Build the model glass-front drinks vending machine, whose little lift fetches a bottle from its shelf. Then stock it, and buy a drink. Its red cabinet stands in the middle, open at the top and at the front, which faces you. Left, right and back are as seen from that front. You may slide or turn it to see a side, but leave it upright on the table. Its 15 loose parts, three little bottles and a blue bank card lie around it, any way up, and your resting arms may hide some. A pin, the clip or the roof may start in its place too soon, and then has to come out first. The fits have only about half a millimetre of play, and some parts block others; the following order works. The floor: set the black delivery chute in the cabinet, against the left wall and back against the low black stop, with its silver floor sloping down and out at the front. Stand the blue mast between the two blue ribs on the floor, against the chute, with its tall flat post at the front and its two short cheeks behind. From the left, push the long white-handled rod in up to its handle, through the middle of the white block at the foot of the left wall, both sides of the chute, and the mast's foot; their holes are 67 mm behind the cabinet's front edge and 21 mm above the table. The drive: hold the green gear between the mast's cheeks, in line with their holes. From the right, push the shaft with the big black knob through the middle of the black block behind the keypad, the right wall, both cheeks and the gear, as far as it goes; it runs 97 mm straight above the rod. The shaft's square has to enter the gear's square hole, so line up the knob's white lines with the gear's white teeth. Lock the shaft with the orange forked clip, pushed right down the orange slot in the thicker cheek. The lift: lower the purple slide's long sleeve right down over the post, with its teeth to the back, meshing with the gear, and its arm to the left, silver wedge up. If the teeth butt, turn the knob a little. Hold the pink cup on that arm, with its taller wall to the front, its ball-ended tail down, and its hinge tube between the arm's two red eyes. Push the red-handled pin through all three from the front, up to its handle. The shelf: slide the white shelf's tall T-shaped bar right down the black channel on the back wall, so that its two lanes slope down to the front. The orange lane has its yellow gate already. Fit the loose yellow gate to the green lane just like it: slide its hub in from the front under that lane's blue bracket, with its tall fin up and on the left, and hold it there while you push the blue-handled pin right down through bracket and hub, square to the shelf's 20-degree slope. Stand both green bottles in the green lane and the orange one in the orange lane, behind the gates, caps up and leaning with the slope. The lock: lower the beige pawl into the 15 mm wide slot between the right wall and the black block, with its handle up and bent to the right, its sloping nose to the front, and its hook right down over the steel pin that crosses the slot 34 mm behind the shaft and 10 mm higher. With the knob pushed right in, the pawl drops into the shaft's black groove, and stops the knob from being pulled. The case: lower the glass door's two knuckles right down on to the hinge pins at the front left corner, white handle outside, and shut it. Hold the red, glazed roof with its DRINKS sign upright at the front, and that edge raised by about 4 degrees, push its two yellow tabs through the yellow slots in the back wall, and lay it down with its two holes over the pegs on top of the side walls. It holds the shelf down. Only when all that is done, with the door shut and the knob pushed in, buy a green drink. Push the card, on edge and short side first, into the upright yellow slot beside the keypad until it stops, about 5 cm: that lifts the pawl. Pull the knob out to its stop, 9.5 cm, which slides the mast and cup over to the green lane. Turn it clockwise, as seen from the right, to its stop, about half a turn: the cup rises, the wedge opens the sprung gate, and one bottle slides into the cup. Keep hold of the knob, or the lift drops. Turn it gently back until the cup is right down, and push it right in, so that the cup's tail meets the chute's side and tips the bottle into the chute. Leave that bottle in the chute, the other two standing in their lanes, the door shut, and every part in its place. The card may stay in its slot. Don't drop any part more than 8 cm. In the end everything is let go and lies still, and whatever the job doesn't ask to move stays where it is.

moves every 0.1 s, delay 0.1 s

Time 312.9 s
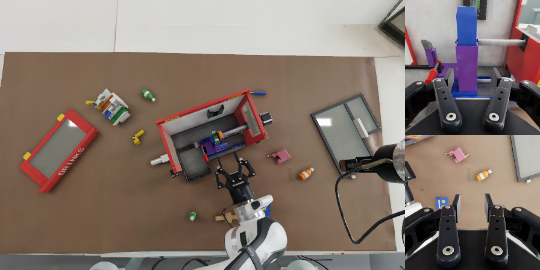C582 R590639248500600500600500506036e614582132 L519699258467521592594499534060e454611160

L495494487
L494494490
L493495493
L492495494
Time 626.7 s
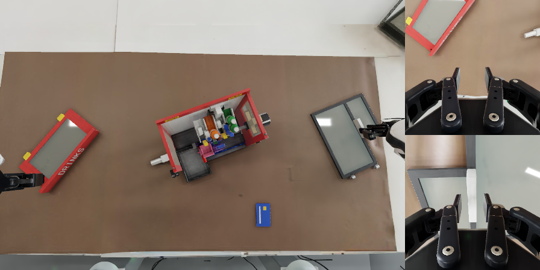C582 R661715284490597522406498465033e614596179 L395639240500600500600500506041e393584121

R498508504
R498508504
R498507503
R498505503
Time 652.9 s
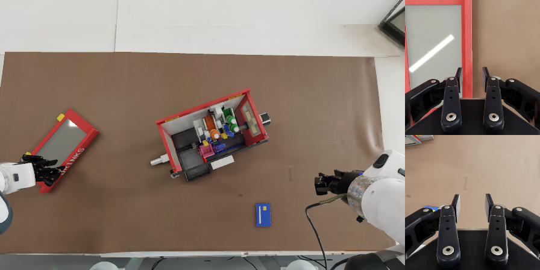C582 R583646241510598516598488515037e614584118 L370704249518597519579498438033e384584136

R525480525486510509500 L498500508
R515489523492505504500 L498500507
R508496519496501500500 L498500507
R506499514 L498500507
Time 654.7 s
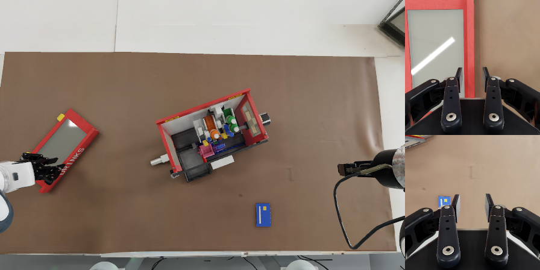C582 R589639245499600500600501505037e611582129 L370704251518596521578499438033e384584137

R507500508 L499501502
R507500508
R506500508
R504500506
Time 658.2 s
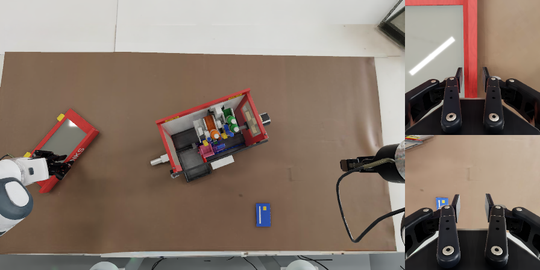C582 R591639248500600500600500505037e610582131 L372715254518596521578499438033e389585149

L501501498
L501501498
L501501498
L501501498
L502501498
L502501498
L502501498
L501501498
L501501498
L501501498
L501501498
L501501498
L501501498
L501501498
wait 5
L501499500500500499467
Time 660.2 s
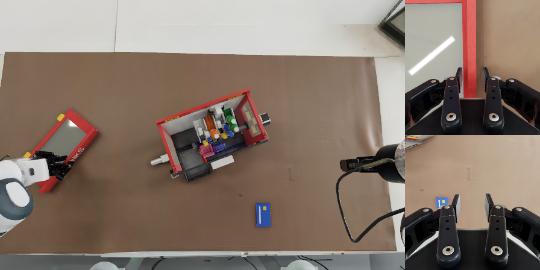C582 R591639248500600500600500505037e610582131 L372715254518596521578499438033e389585149

L501499500500500499467
L501499500500500499468
L501499500500500500484
L501499500500500500487
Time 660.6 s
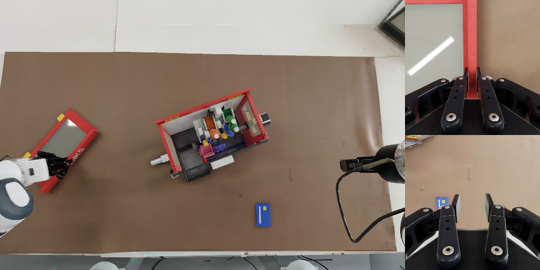C582 R591639248500600500600500505037e610582131 L372715254518596521579499438013e389585149

L501499500500500500487
L501499500500500500487
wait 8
L501485500
L501471499
L510452492
L519437485
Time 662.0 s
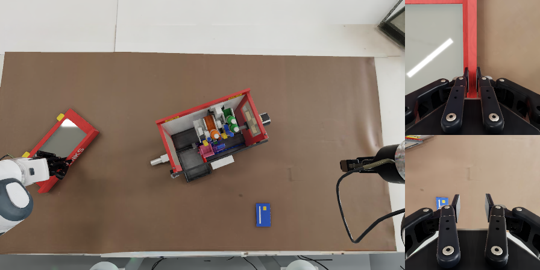C582 R591639248500600500600501505037e610582131 L372714254516597520578500437013e388585146

L529424476501499497490
L535418467502499497490
L541419462502498498490
L545424461
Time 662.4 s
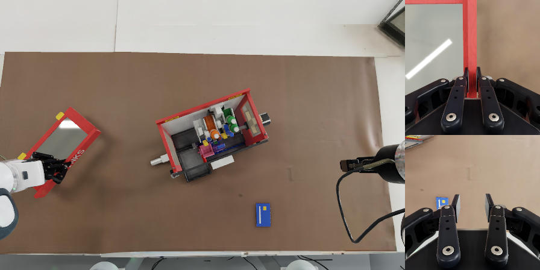C582 R591639248500600500600501505037e610582131 L382695250519596520577498437013e384585130

L549430463
L551436465
L552442469500498502490
L553445472499497503490
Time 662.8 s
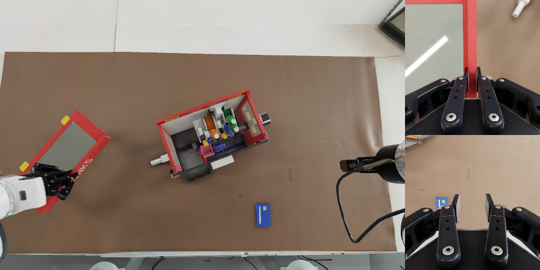C582 R591639248500600500600501505037e610582131 L401675241521595521577497436013e381588110

L556447476499498502490
L560445480
L566446483499501501490
L569447485499502501490
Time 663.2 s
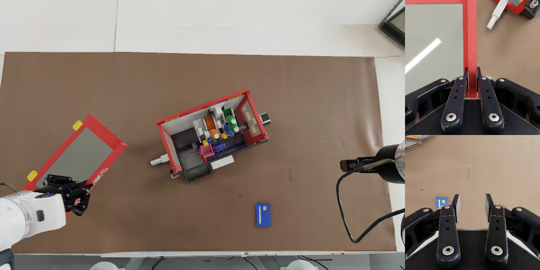C582 R591639248500600500600501505037e610582131 L419661234519596522577499436013e382591103

L572450488498505502490
L574453490498506502490
L576457494497508502490
L578462499496510503490
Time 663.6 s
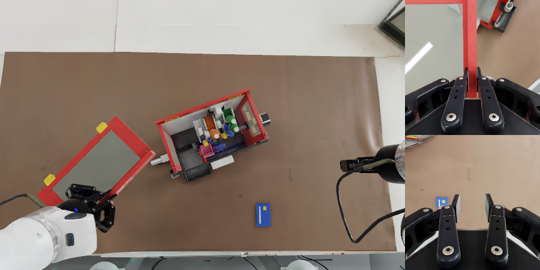C582 R591639248500600500600501505037e610582131 L441647229519596522571502430013e382590104

L581467503495511503490
L584471507495512503490
L587476510494513502490
L589479512494514501490
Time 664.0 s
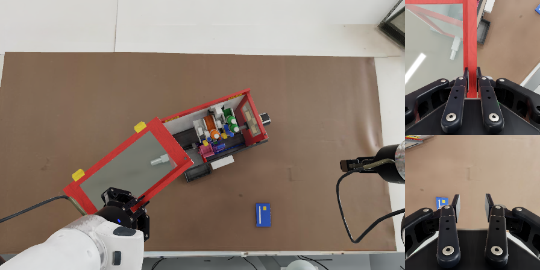C582 R591639248500600500600501505037e610582131 L465638227520596520561503421013e386587114

L589485516493514501490
L589490519493514500490
L587502525492515499490
L584513531492515499490
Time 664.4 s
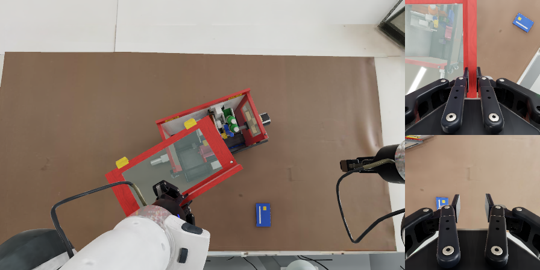C582 R591639248500600500600501505037e610582131 L491634229523596514548501413013e397583130

L571526537493514499490
L561534542493512498490
L538531546495508498490
L518525548497505498490
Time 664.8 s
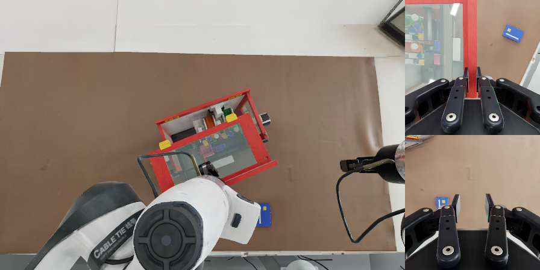C582 R591639248500600500600501505037e610582131 L511643237525597505537496407013e409585146

L505512536498502499490
L499500524
L498497514
L498497508
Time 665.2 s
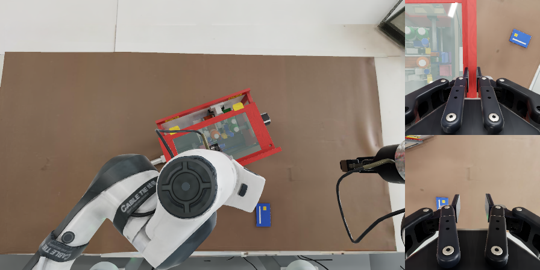C582 R591639248500600500600501505037e610582131 L514648245526597504534495406013e415587154

L499497507
L499498507
L499498507
L499498507
L499498507
L499498507
L499498506
L500499504
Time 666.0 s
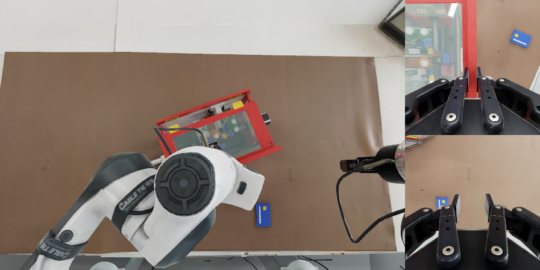C582 R591639248500600500600501505037e610582131 L514647247526596504534494406013e415588155

L501500502
hold
hold
hold
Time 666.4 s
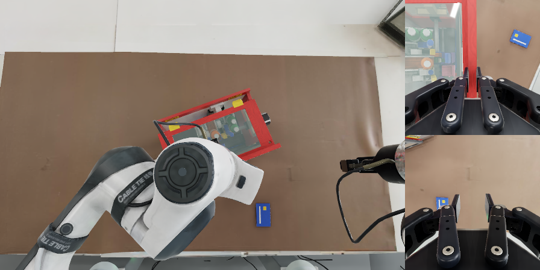C582 R591639248499600500600501505037e610582131 L514648248526596502534493406013e416588156

hold
hold
L498499500
L498499500
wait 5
L498499502
L497499504499500499490
L497499505
L497500507
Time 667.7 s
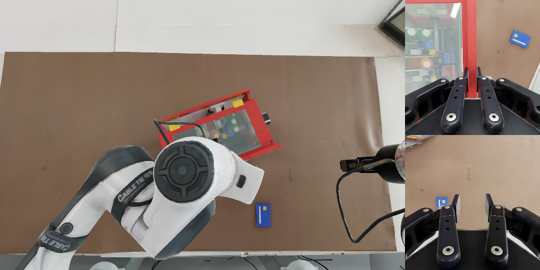C582 R591639248499600500600501505037e610582131 L514647248527596502534492406013e416588157

L498500508
L499501507
L500501507
L501502506
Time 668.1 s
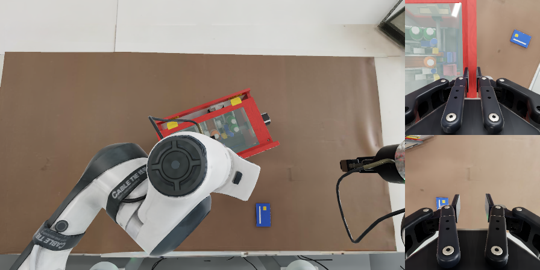C582 R591639248499600500600501505037e610582131 L512647249527596502534492406013e416588157

L502502505
L502503505
L502503504
L502503504
L502502504
L502502504
L502502504
L502502504
L502502504
L501502503
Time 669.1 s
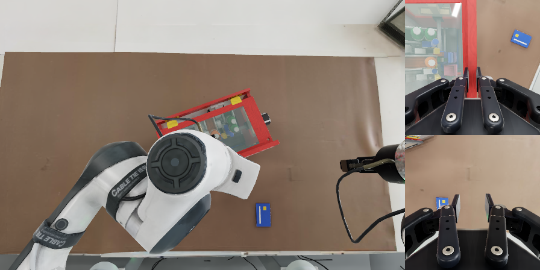C582 R591639248499600500600501505037e610582131 L512647250527596502534492406013e416588157

L501502503
hold
hold
hold
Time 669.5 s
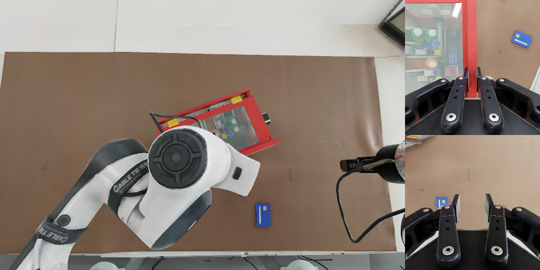C582 R591639248499600500600501505037e610582131 L513647251527596501534492406013e416589158

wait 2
L499500502
L498500504
L498500506
L498501508
L498501510
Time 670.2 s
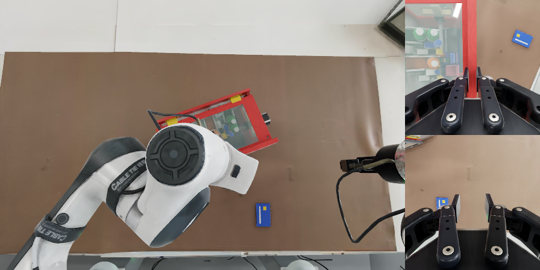C582 R591639248499600500600501505037e610582131 L512647252527596501534492406013e416589159

L498501510
L497501511
L496502512
L496502511
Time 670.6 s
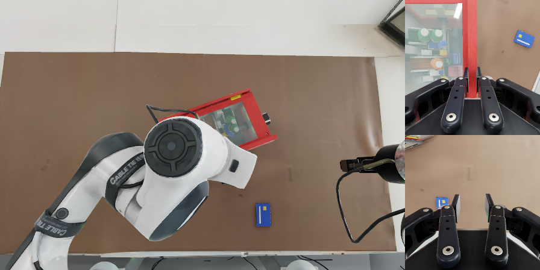C582 R591639248499600500600501505037e610582131 L511647254527596501533492406013e417590160

L496501511
L495502513
L494503516
L494503516
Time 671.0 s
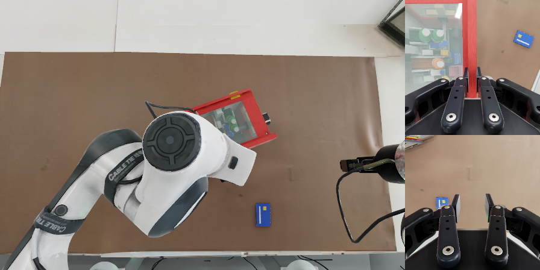C582 R591639248499600500600501505037e610582131 L511647255528596500533490406013e417590161

L500500500500500500490
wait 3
L500503500502500501490
L500506500504500501490
L500509500506500502490
L500512500508500503490
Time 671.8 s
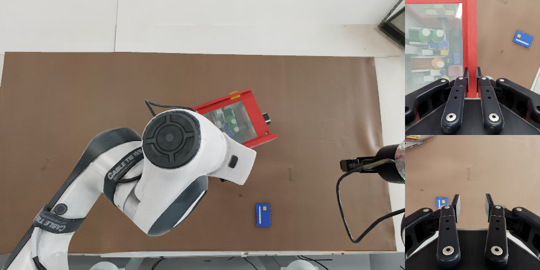C582 R591639248500600500600500505037e610582131 L511647255528596500533490406013e417590161

L500514500509500503490
L500515500509499503490
L499512501508499502490
L499512501507498502490
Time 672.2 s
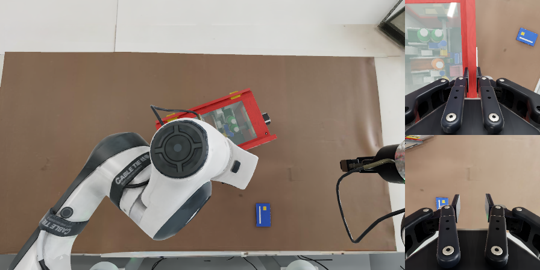C582 R591639248500600500600500505037e610582131 L512649254525597502532494405013e417590160

L499513501507498501490
L499515502506498501490
L499517502506498501490
L499520502506498502490
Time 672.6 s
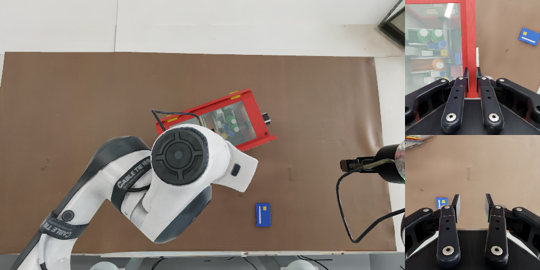C582 R591639248500600500600500505037e610582131 L512650254526597504532496405013e417589159

L499523502506498502490
L499525502505498502490
L500500500500500500490
hold
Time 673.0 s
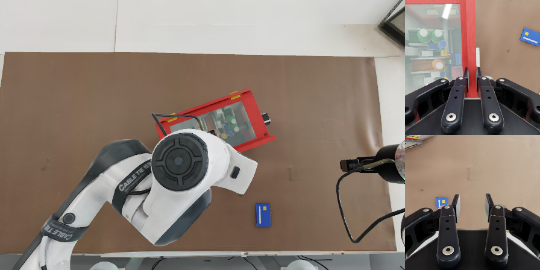C582 R591639248500600500600500505037e610582131 L512651254526596506532497405013e416589158

hold
hold
L500501500500500500524
L500501500500500500524
L500501500500500500524
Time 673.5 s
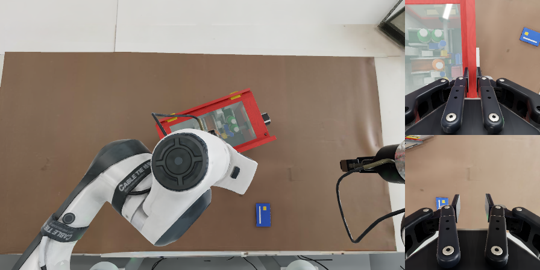C582 R591639248500600500600500505037e610582131 L512650254526596506531497405018e416589158

L500501500500500500514
L500503499
L499503499
L499503499
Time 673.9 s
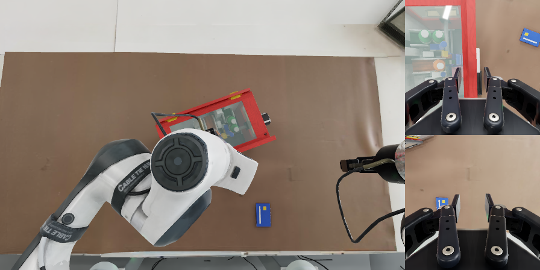C582 R591639248500600500600500505037e610582131 L512650254526596506531497405037e416589158

L499503499
L499503499
L499503499
L499503499
L499503499
L499503499
L499503499
L497494499
L495486498
L493478498
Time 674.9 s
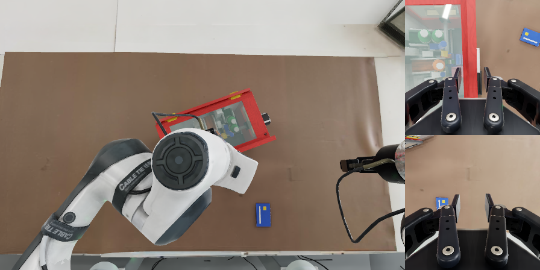C582 R591639248500600500600500505037e610582131 L512650254526596506531497405037e417589158

L492471497
L491468497
L490467496
L492475496
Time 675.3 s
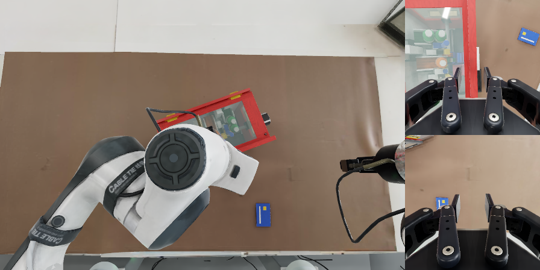C582 R591639248500600500600500505037e610582131 L510644254526597505531497405037e416589158

L493483497
L495491498
L496494498
L496495498
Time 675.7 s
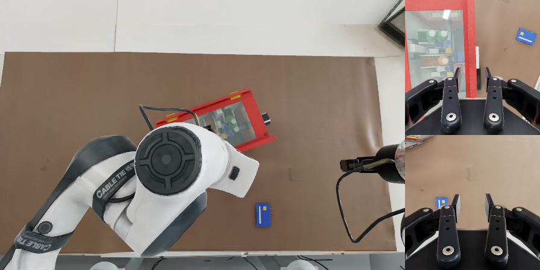C582 R591639248500600500600500505037e610582131 L510640254526596505531497405037e416589158

L496495498
L496495498
L496495498
L496495498
L496495498
L496495498
L498497498
L499499498
hold
